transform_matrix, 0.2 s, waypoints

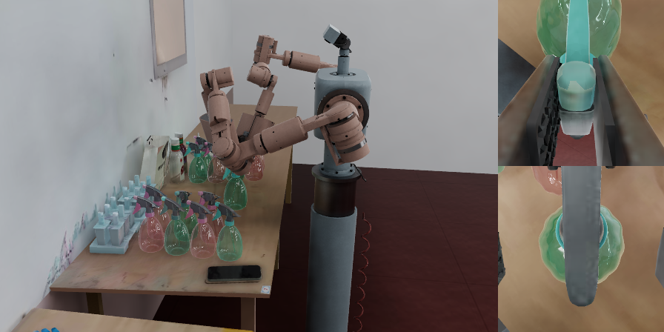R 356 77 246, 32 38 -87, 76 -65 0, 72. L 391 117 261, -19 -24 -95, 77 -63 0, 13. Camera 87 1769 861, 13 -93 -34, -99 -14 0
right matrix: 0.568 0.757 0.322 0.356 0.656 -0.653 0.379 0.077 0.497 -0.004 -0.868 0.246; gripper: 0.072
left matrix: 0.604 0.773 -0.191 0.391 0.736 -0.634 -0.239 0.117 -0.306 0.003 -0.952 0.261; gripper: 0.013

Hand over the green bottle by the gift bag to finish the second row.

right matrix: 0.568 0.757 0.324 0.351 0.656 -0.653 0.379 0.070 0.498 -0.003 -0.867 0.259
left matrix: 0.605 0.773 -0.192 0.391 0.735 -0.634 -0.238 0.117 -0.306 0.003 -0.952 0.261; gripper: 0.004
